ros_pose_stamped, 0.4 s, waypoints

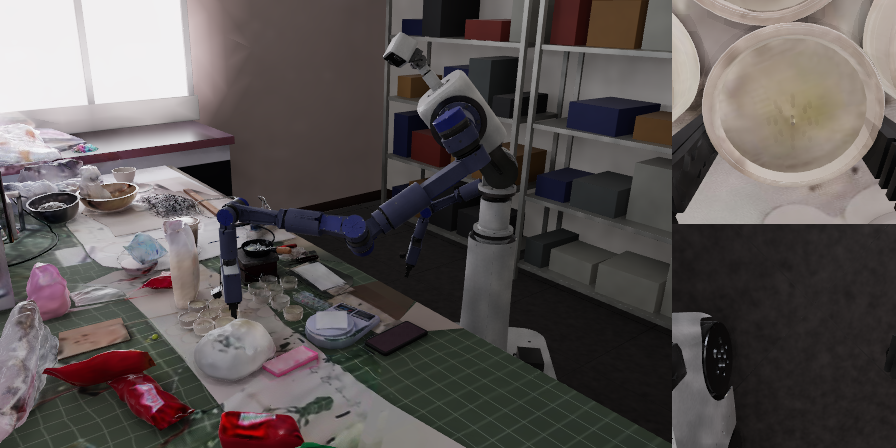R 270 -432 -267, 24 -2 -97, -1 -100 2, 82. L 716 572 21, 0 0 -100, 39 -92 0, 56. Base. Head 26 61. Camera 178 2026 839, 16 -93 -34, -99 -17 0
right_pose: {position: {x: 0.2700, y: -0.4321, z: -0.2672}, orientation: {x: 0.993, y: -0.006, z: 0.119, w: 0.010}}
right_gripper: {position: 0.0819}
left_pose: {position: {x: 0.7161, y: 0.5716, z: 0.0210}, orientation: {x: 0.980, y: 0.201, z: -0.002, w: 0.000}}
left_gripper: {position: 0.0556}
base: {forward: 0.0000, left: 0.0000, turn_left: 0.000}
head: {pan: 0.454, tilt: 1.063}

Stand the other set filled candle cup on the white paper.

right_pose: {position: {x: 0.2697, y: -0.4322, z: -0.2673}, orientation: {x: 0.993, y: -0.006, z: 0.120, w: 0.010}}
right_gripper: {position: 0.0809}
left_pose: {position: {x: 0.6954, y: 0.5557, z: 0.0787}, orientation: {x: 0.981, y: 0.194, z: 0.001, w: -0.002}}
left_gripper: {position: 0.0439}
base: {forward: 0.0000, left: 0.0000, turn_left: -0.001}
head: {pan: 0.452, tilt: 1.062}
